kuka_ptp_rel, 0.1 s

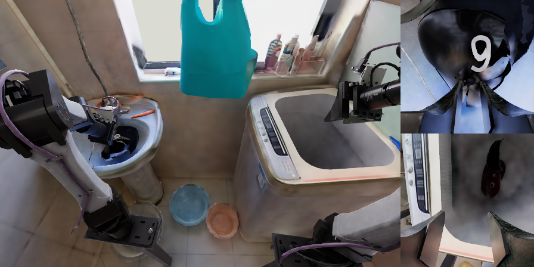R joints -25 86 79 -52 -27 -22, 338 -356 671, 60 22 -77, 13 -98 -18, 59. L joints 38 103 53 -9 13 37, 319 491 483, 55 13 -83, -2 -99 -17, 24. Camera -107 5 1034, 68 11 -73, 13 -99 -3

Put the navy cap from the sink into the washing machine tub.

R: GRIP(60.0)
L: PTP_REL {A1 0.02, A2 0.01, A3 0.03, A4 -0.02, A5 0.07, A6 0.03}
L: GRIP(0.0)
